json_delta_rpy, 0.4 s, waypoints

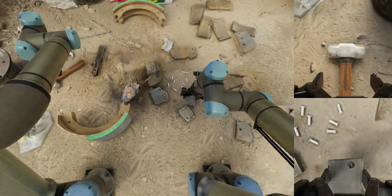R 425 -193 69, 0 0 -100, -21 -98 0, 63. L 610 579 83, -19 22 -96, 76 65 0, 87. Camera 182 69 817, 31 -2 -95, -3 -100 1

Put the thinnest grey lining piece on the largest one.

{"right": {"position": {"x": 35.7, "y": 150.3, "z": -3.1}, "rotation": {"roll": 0.0, "pitch": 0.0, "yaw": 17.9}, "grip": 0.26}, "left": {"position": {"x": -0.1, "y": 0.0, "z": -0.2}}}
